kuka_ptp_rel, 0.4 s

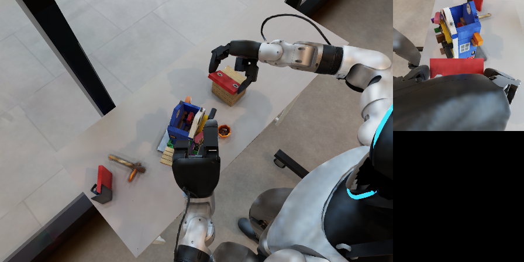R joints -50 -69 49 -2 40 34 2, 352 -150 165, -2 78 -63, 100 1 -2, 80, tips -24 37 131, -29 130 125, -51 43 53. L joints -32 57 -63 -28 28 16 64, 258 21 235, 47 -82 -32, 11 -31 95, 69, tips 22 37 129, 21 112 127, 47 33 51. Camera 134 191 719, 28 -30 -91, -73 -68 0

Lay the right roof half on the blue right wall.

R: PTP_REL {A1 13.89, A2 1.04, A3 -10.69, A4 -9.02, A5 19.50, A6 -7.78, A7 -9.06}
R: GRIP(56.4)
L: PTP_REL {A1 -0.06, A2 -0.15, A3 0.10, A4 -0.15, A5 -0.13, A6 0.07, A7 -0.49}
L: GRIP(66.8)
